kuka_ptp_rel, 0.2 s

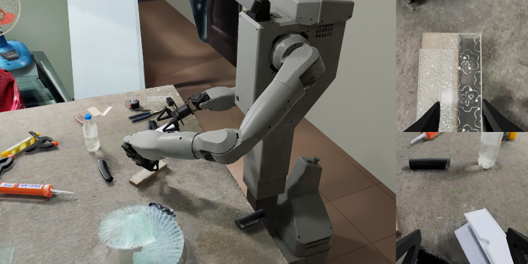R joints 32 -4 -3 125 -4 -27 0, 437 -247 125, 91 1 -41, 1 -100 2, 89. L joints 61 22 -87 -67 4 -18 79, 545 -25 60, -43 -26 -86, -53 85 0, 43. Camera 874 1507 1312, -27 -78 -56, -94 33 0

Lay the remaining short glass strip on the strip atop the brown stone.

R: GRIP(88.9)
L: PTP_REL {A1 0.19, A2 -1.46, A3 0.05, A4 2.03, A5 0.13, A6 -0.42, A7 0.28}
L: GRIP(31.2)
